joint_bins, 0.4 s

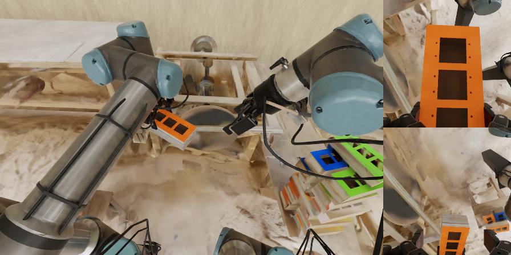R joints 70 -121 86 -58 -57 -84, 299 -64 532, 23 49 -84, -91 42 0, 87. L joints 65 -101 85 -74 -101 -84, 397 158 419, -9 -16 -98, -86 51 -1, 82. Camera -71 37 896, 68 2 -73, 4 -100 1

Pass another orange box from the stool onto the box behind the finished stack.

128 128 128 128 128 128 255 92 129 110 136 122 81 203
